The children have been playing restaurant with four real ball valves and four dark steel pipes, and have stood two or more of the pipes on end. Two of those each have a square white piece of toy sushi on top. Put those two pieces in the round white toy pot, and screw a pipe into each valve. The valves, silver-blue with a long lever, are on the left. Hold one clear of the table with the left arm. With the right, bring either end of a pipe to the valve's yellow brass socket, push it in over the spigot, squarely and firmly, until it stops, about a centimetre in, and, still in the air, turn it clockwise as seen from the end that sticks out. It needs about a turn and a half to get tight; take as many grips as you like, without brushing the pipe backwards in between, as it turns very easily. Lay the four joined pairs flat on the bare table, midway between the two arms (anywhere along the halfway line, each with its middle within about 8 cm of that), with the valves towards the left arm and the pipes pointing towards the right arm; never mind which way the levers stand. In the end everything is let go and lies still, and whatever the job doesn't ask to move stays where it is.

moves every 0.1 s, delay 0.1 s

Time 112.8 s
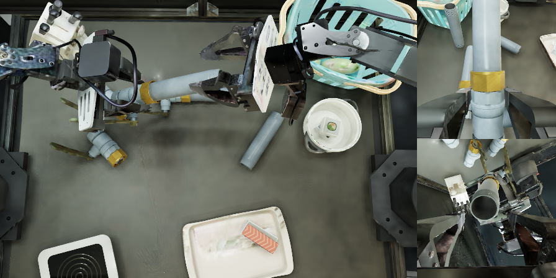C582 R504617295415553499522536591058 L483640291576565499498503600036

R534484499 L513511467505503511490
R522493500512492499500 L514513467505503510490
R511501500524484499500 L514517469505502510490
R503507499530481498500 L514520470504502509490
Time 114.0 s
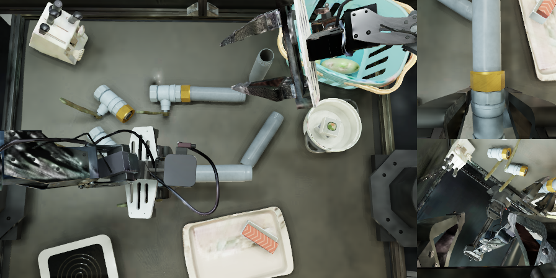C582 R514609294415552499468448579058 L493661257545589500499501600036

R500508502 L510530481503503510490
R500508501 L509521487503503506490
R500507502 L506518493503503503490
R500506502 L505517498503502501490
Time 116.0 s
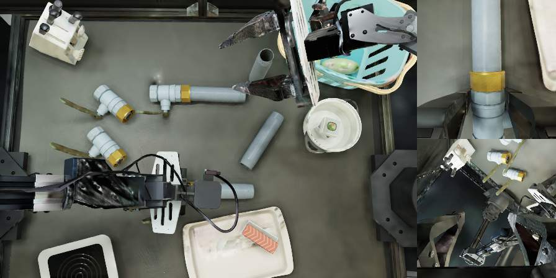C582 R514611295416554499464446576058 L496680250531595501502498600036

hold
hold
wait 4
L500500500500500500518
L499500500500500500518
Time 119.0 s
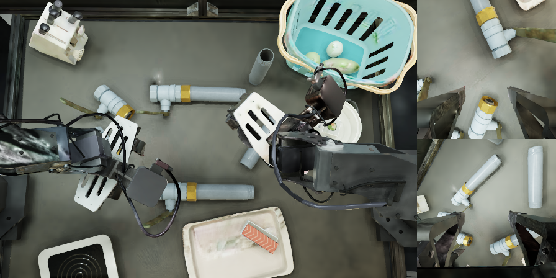C582 R522634277474589538432455558058 L474655260524597496541494591052

R510532487507500484500 L471505516499508504500
R508526488506500487500 L476506514499506504500
R509526488506500485500 L476508514499507503500
R511531489506501482500 L473511514500509504500
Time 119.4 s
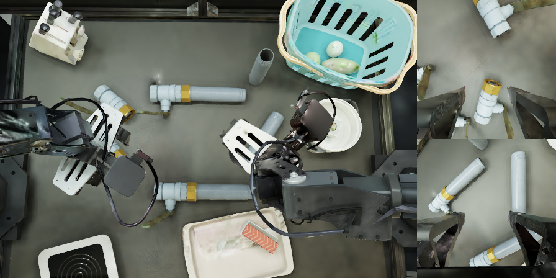C582 R525646272492589544424466555058 L466655266521598494551495586052

R507523492505500487500 L478509512499506504500
R506521492505500487500 L480512510499506504500
R506522493505500485500 L479515510499509504500
R504516495504500488500 L483513507498506503500
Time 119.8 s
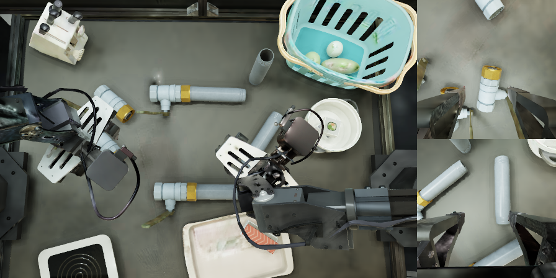C582 R529656269509587548419478554058 L459657269518598493561495579052

R503514497504500488500 L486516505498506503500
R504513499504501487500 L488518503498508503500
R504513499504500487500 L490518503498507503500
R503509501503500491500 L492518501498503504500
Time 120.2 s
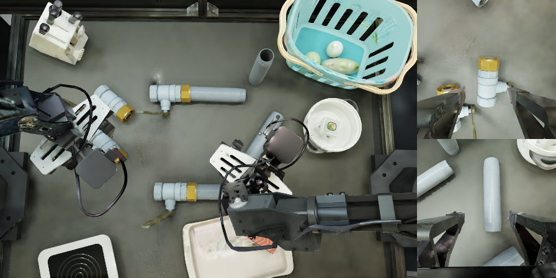C582 R531664269524582551417490555058 L456660271516598491569496572052

R503507502502500494500 L494518499498502503500
R502505504502500496500 L495517498498502503500
R501503505502500497500 L496516498498501503500
R502502505502500497500 L496515498498500503500
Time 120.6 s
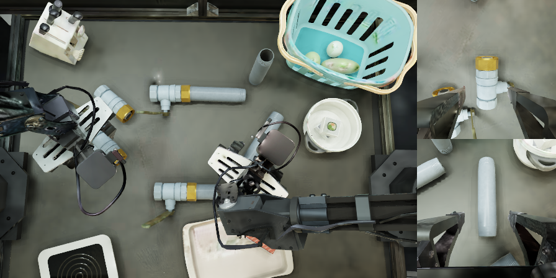C582 R533668269531580552416497555058 L455664271515598490572496570052

R501501505502500497500 L495514498498500503500
R501501506502501497500 L495514498498501503500
R501500506 L496513498498501503500
R500499506 L496512497498501503500
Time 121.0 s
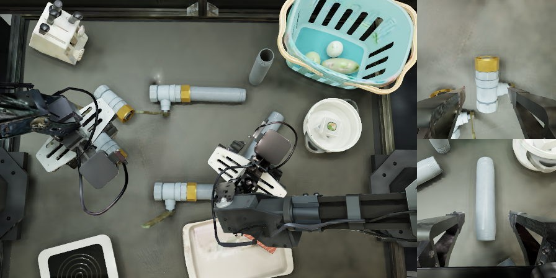C582 R534670270534578553416500555058 L455666272514599490572497569052

R500497504 L495510497498500502500
R500498504 L495508498
R500497503 L495507498498500502500
R500497503 L495507497498500503500
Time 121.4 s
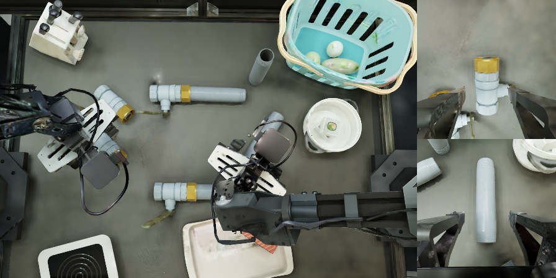C582 R534670270535578553417500555058 L455667271514598490572497569052

R500497503 L495507498498500503500
R500497503 L496505498
R500497502 L497504499
R500497501 L498502500
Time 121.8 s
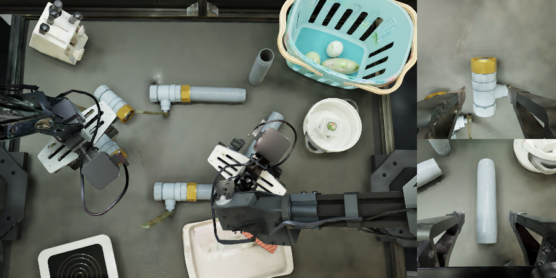C582 R534670271535577553416500555058 L454669271512599489573499569052

R499498501
hold
hold
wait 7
R502504502500500499490 L502506502
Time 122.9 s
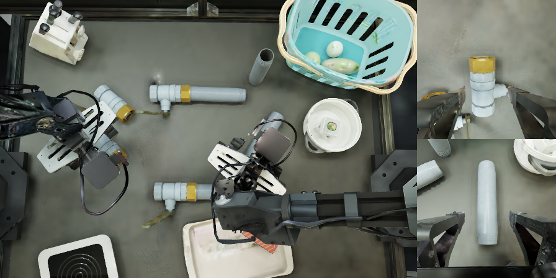C582 R534670271535577554417499555058 L454669271512599488573500569052

R503508505499500498490 L504513502
R506512507499499498494 L504517501
R507515508 L503517499
R509515507 L503515499
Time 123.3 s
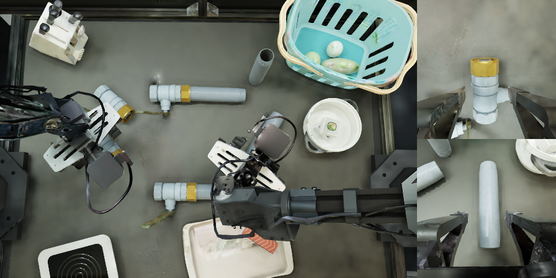C582 R534671273534577553417499556049 L455673271511599488573500569052

R509512505 L502509498
R508510504 L501507498
R508511503 L501507497
R508511504 L501507497
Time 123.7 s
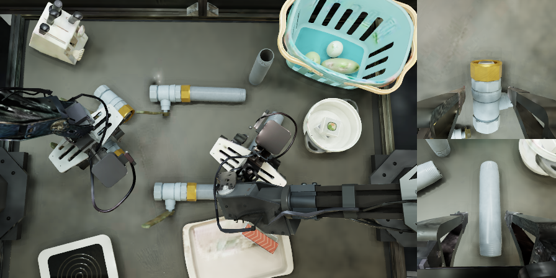C582 R535673275534578553416499555049 L455677271512599488572500569052

R508511503 L502507497
R508510503 L501507497
R508510503 L501507496
R507509503 L501506497
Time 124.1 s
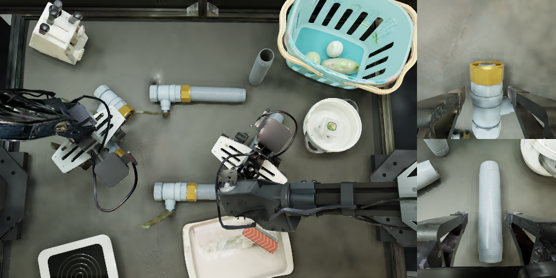C582 R535675276534578553416499555049 L456679271512599488572500570052

R507508502 L501503497
R507507501 L500501497
R506506500 L500500497
R506505500 L500500497
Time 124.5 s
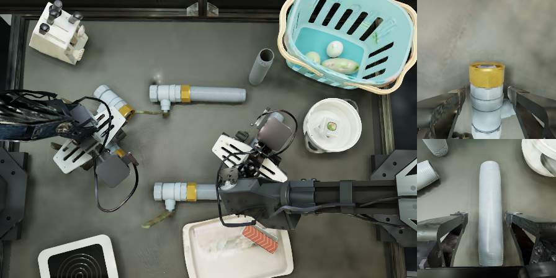C582 R536676277534578553416499555049 L456680271512599488572500570052

R506505500 L501500497
R505504500 L501500498
R502503500
R502502500
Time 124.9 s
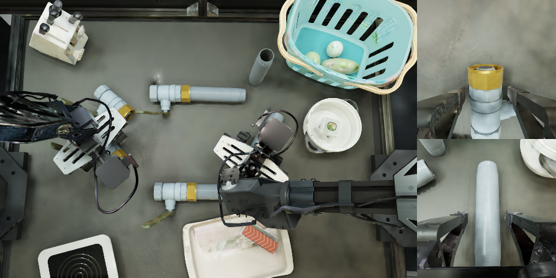C582 R537677277535577553416501555049 L456680271512599488572500569052

hold
hold
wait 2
R499499500500500500460 L500500500500500499460
R499499500501500500460 L500500500500500499460
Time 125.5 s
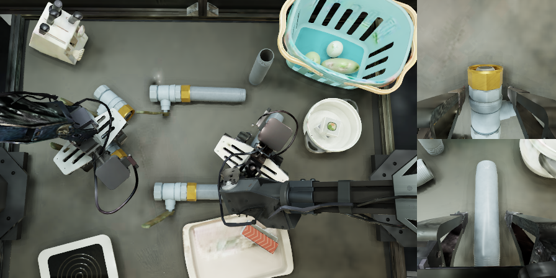C582 R537677277536577553416501554042 L456680270512599488573499569045

R499499500500500500465 L500500500500499500462
R499499500500500500468 L500500500500499500464
R499499500500500500468 L500500500500500500464
R499499500500500500468 L500500500500500500464
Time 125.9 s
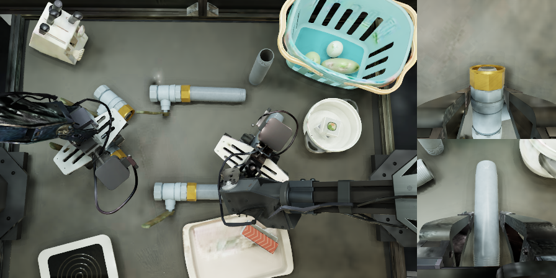C582 R537677277536577553416501555033 L456680270512599489573499569037

R499487500497498500490 L500489500
R499473500493495500490 L500479500
R498468501488492501490 L501471501500498499490
R497470502485490502490 L505466503501497496490
R497474503483488503490 L508465505501495495490
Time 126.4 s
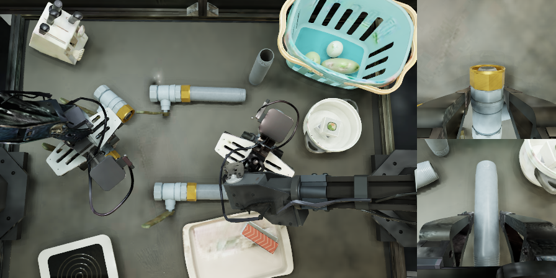C582 R537671277534581548412509547033 L454676269510599487572502570037

R498476503483487503490 L510464506501493494490
R498475504484487504490 L512465508501491493490
R497475504484487504490 L514465510501491493490
R496474505484486505490 L516466512501491493490
